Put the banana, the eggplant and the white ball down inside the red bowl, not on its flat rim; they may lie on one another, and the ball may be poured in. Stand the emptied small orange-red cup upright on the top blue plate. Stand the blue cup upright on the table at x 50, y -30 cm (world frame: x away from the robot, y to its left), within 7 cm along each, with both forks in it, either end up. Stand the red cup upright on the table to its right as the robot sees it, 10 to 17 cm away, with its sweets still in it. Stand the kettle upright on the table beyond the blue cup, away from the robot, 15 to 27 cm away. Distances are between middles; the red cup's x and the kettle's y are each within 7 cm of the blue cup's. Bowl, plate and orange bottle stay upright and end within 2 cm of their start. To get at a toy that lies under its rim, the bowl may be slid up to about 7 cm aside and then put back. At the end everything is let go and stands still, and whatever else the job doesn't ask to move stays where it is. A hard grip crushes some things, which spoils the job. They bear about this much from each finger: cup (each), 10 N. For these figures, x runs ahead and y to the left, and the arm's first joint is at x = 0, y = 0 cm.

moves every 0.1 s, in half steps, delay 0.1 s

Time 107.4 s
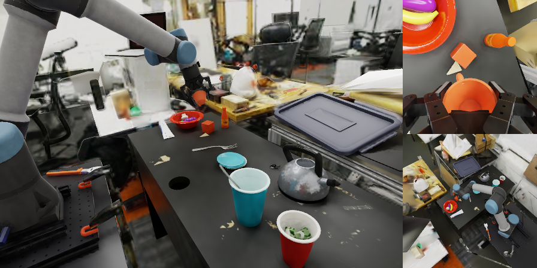C525 R497572495526596497596474499054

R613616384558548501500
R611612369563550501500
R604602357565550497500
R593590345567550496500
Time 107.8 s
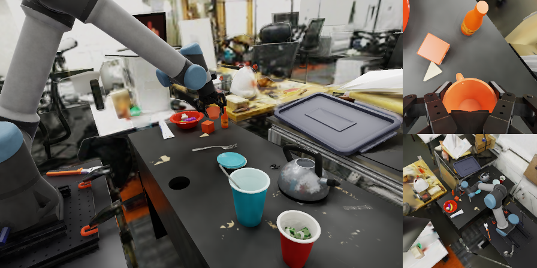C525 R511585482527595515594477474054

R579574337568548493500
R563558334566546490500
R547540334563542489500
R530524340559538487500
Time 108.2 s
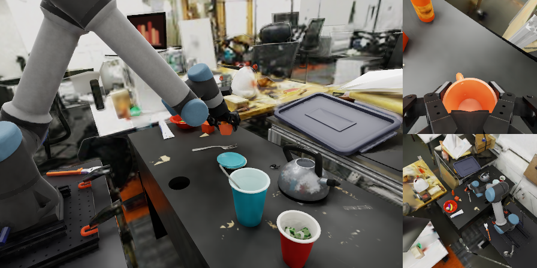C525 R522595463535587535586486450054

R514512349554534485500
R501502361549530485500
R490494379543526487500
R485490398535522489500
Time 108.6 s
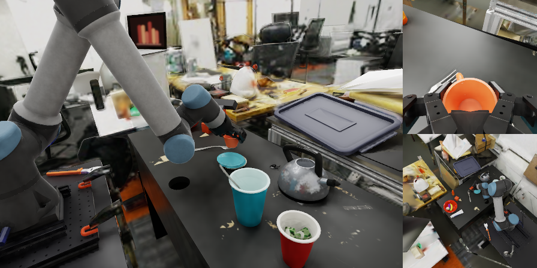C525 R525596445546575548576494436054

R482488418529516490500
R485492442519512493500
R488496463513508495500
R491500480508504498500
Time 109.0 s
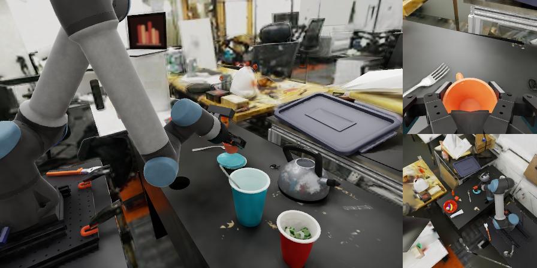C525 R524594433554565553571499429054

R494502490
R495504496
R496504498
R497504499
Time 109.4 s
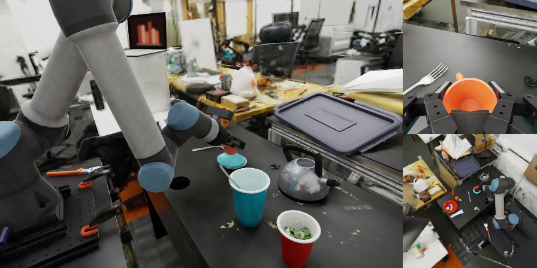C525 R523594432555564554570500429054

R497504499
hold
hold
hold
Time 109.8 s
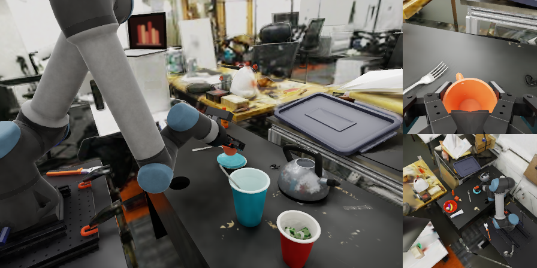C525 R523594432555564554570500429054

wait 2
R501512502
R501524502
R501534502
R503536501
R503532501
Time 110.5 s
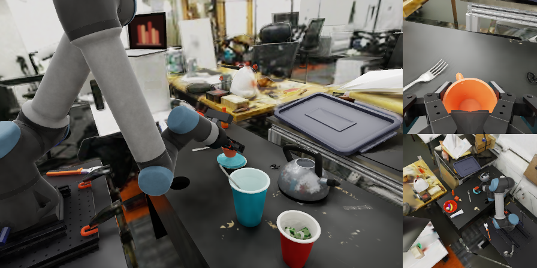C525 R522597432554564554570501429054

R503528501
R503520501499500498522
R503514501499500498522
R503508501499500498522
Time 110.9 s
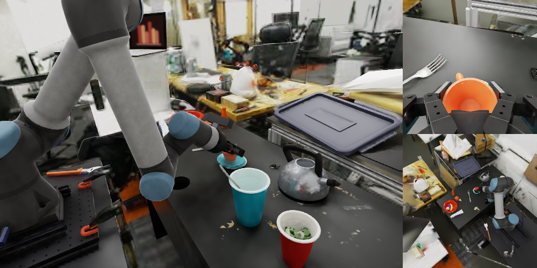C525 R523601432554564554570500429054

R504504502500500500522
R504502502500500500512
hold
R478466478
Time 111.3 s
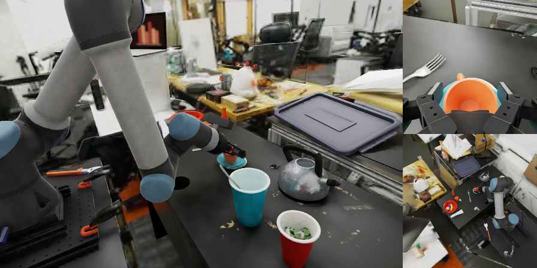C525 R523601432555564554570500429076

R452432454
R437404439
R428386431
R435388459498516501486
